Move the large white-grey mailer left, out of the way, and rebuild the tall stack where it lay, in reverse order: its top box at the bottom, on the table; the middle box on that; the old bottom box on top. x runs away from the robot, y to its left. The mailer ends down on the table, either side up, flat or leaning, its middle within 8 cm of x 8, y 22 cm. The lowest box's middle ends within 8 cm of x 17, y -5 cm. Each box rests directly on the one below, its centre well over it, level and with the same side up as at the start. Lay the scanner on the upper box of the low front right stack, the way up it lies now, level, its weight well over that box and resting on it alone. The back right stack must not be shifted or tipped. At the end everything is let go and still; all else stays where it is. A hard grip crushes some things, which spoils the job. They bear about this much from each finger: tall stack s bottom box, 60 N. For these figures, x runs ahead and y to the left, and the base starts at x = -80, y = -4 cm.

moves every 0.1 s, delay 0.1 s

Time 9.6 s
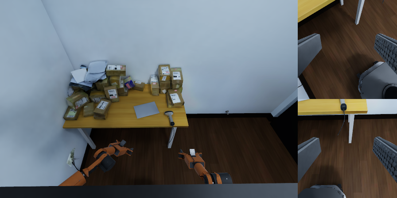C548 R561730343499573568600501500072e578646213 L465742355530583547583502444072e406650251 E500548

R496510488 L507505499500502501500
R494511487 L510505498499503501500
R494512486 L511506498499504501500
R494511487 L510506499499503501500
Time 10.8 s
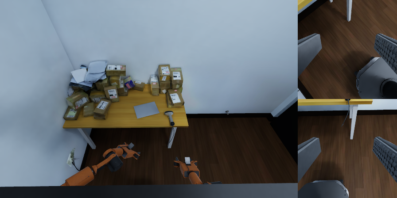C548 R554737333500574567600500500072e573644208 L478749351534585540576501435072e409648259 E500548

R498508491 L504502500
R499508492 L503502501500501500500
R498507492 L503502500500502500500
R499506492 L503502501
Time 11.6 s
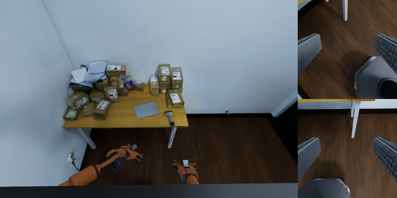C548 R552739330499575566600501501072e572644207 L483751350535586538574499433072e411647262 E500548

R499507492 L502501501
R499507492e505501500 L502502501500502501500
R499507492e506502500 L503502501
R499507492 L503502501
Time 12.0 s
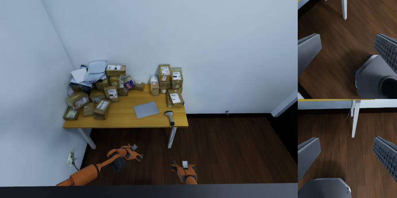C548 R551740329499575566600501501072e571643206 L483753350535587536572500431072e411647264 E500548

R499506494 L502501501500501500500
R500505495 Le497498506
R501504495 L498500502
R501504495 L497500502
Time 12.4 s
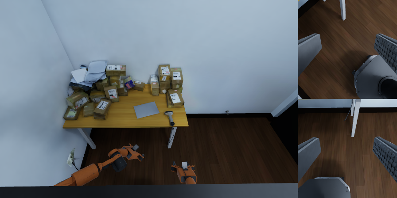C548 R550741328499575566600500501072e572643206 L485753349536586536572499430072e412646265 E500548

R501505495 L499499502
R501503497 L499500502
R501502498
hold
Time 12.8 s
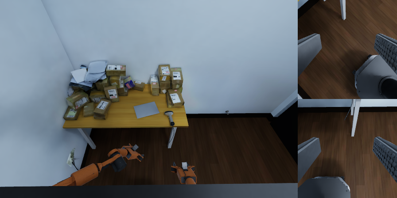C548 R550741327499575566600500501072e572643206 L484753350535586536572500430072e411646266 E500548

hold
B505500500
B510499501
B515499501
B518499500
B519499500
B519499500
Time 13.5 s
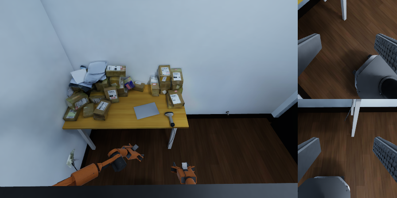C548 R551739324499576565600500502072e573640203 L485750346535586536572500431072e413643262 E500548

B519499500
B519499500
B519498500
B519498501
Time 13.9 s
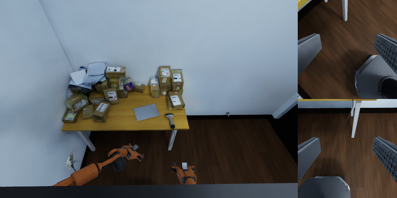C549 R551741325499576565600500502072e573643204 L485752347535586536572500431072e412646262 E500548

B519498501
B519498500
B519498500
B519498501
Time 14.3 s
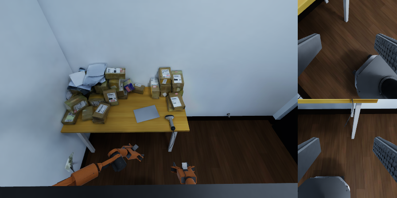C548 R552743326499576565600500502072e574645205 L486755348535586536572500430072e414648264 E500548

B519498500
B519498500
B519498501
B519498500
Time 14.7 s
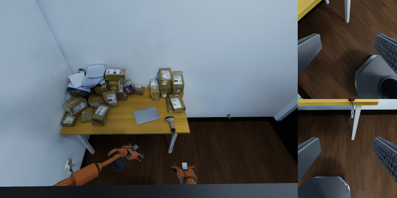C548 R553742326499576565600500501072e574644204 L487754348535586536571500430072e414647265 E500548

B519498500
B520498501
B520498500
B520498500
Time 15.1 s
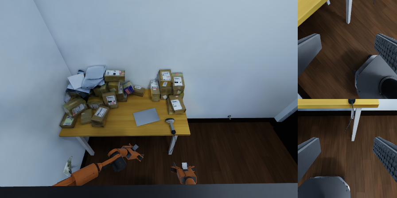C548 R552741328500576565600500501072e572643207 L486753351536586536571500430072e412646267 E500548

B519498501
B519498500
B519497500
B519497500
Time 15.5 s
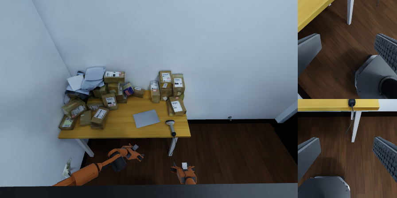C550 R554744322499576565600500502072e575646201 L487756344535586536572500430072e415649260 E500548

B519497500
B519498500
B519498501
B519498501
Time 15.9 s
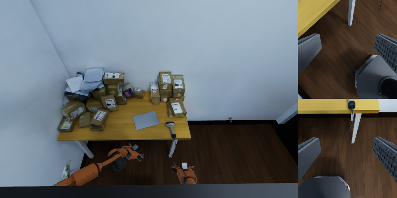C548 R551743327499576565600500502072e573645206 L485755349535586536572500430072e412648265 E500548

B519498500
B519498500
B519498500
B519498500
